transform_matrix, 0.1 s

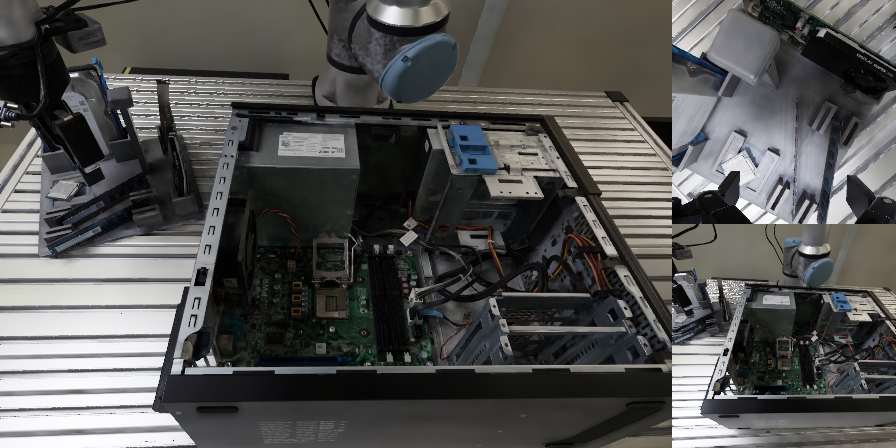R 301 -394 94, -1 0 -100, 69 73 0, 87. Camera 719 -109 469, -64 9 -76, 6 100 7
matrix: -0.727 0.687 -0.006 0.301 0.687 0.727 0.002 -0.394 0.005 -0.003 -1.000 0.094; gripper: 0.087

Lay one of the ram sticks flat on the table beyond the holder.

matrix: -0.720 0.694 -0.006 0.300 0.694 0.720 0.002 -0.389 0.006 -0.002 -1.000 0.084; gripper: 0.047
